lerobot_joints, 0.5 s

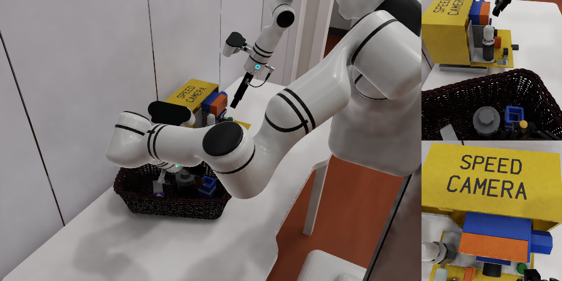R joints 111 83 -45 91 -28 -5 24, 420 -152 124, 36 9 -93, 24 -97 0, 0. L joints -30 -77 -67 -57 70 -76 91, 344 191 126, 3 -67 -75, -100 -9 4, 13. Camera -50 783 731, 42 -70 -58, -86 -51 0
{"right_j1.pos": 111.3, "right_j2.pos": 83.2, "right_j3.pos": -44.7, "right_j4.pos": 91.4, "right_j5.pos": -28.2, "right_j6.pos": -4.7, "right_j7.pos": 24.5, "right_grip.pos": 0, "left_j1.pos": -30.2, "left_j2.pos": -76.9, "left_j3.pos": -67.0, "left_j4.pos": -57.0, "left_j5.pos": 69.9, "left_j6.pos": -75.8, "left_j7.pos": 90.5, "left_grip.pos": 22}

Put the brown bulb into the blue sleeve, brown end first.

{"right_j1.pos": 111.3, "right_j2.pos": 83.2, "right_j3.pos": -44.7, "right_j4.pos": 91.4, "right_j5.pos": -28.2, "right_j6.pos": -4.7, "right_j7.pos": 24.5, "right_grip.pos": 0, "left_j1.pos": -29.4, "left_j2.pos": -78.4, "left_j3.pos": -66.6, "left_j4.pos": -58.3, "left_j5.pos": 71.0, "left_j6.pos": -73.5, "left_j7.pos": 93.2, "left_grip.pos": 0}
